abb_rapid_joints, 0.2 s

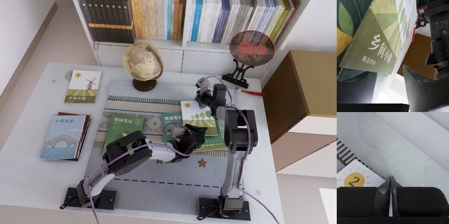R joints 4 130 75 22 -31 -21, 547 -163 20, 69 57 -45, 66 -75 5, 0. L joints -61 129 73 21 -34 -112, 333 -192 42, 81 -34 -47, 44 -16 88, 50. Camera -100 -35 966, 50 2 -87, 7 -100 2
T_ROB_R: MoveAbsJ [3.9,130.0,75.3,22.4,-31.3,-21.5], vmax, fine, tool0;
T_ROB_R: g_MoveTo 0.0;
T_ROB_L: MoveAbsJ [-61.4,129.3,73.3,21.5,-33.8,-111.6], vmax, fine, tool0;
T_ROB_L: g_MoveTo 49.7;

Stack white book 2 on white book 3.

T_ROB_R: MoveAbsJ [4.0,129.9,72.8,20.1,-31.7,-21.5], vmax, fine, tool0;
T_ROB_L: MoveAbsJ [-60.6,130.2,69.9,35.7,-37.4,-108.9], vmax, fine, tool0;
T_ROB_L: g_MoveTo 31.1;
